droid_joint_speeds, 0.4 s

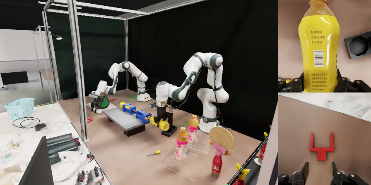R joints -14 47 26 -96 -39 166 14, 774 -353 82, 46 18 -87, 36 -93 0, 48. L joints 15 3 -30 -134 0 136 73, 484 398 152, -4 -2 -100, -100 -5 4, 56. Camera 1284 1222 755, -56 -78 -28, -82 58 0

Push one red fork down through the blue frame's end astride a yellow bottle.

[0.00, 0.00, 0.00, 0.00, 0.00, 0.00, 0.00, 0.45, -0.03, 0.06, -0.01, 0.01, 0.05, 0.04, -0.07, 0.81]
